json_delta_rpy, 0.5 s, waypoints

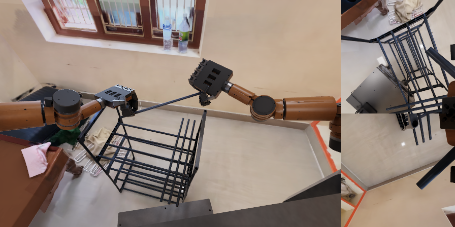R 686 -238 393, 32 -20 -92, -95 -10 -31, 10, tips -96 -82 141, -87 -101 142, -55 -104 134, -37 -90 43, -19 -109 35. L 672 116 293, -30 -21 -93, 95 -5 -30, 10, tips -97 82 141, -86 101 142, -55 105 133, -37 90 43, -18 109 36. Base. Head -8 50. Camera 97 -6 947, 64 -9 -76, -14 -99 0

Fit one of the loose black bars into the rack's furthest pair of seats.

{"right": {"position": {"x": -20.2, "y": 26.7, "z": -16.1}, "rotation": {"roll": 6.2, "pitch": -6.3, "yaw": -12.4}, "grip": 0.06, "thumb": {"thumb_x": 0.4, "thumb_y": 0.1, "thumb_z": 0.0}, "index": {"index_x": -0.1, "index_y": -0.3, "index_z": 0.5}, "middle": {"middle_x": -0.1, "middle_y": 0.0, "middle_z": -0.4}, "ring": {"ring_x": -0.3, "ring_y": -0.2, "ring_z": -0.5}, "little": {"little_x": -0.1, "little_y": -0.1, "little_z": -0.2}}, "left": {"position": {"x": 62.7, "y": 28.6, "z": 24.5}, "rotation": {"roll": 6.2, "pitch": -6.8, "yaw": -12.4}, "grip": 0.06, "thumb": {"thumb_x": 0.6, "thumb_y": -0.3, "thumb_z": 0.3}, "middle": {"middle_x": -0.6, "middle_y": 0.6, "middle_z": -0.5}, "little": {"little_x": -0.1, "little_y": 0.0, "little_z": -0.2}}, "head": {"pan": 0.0, "tilt": -0.1}}
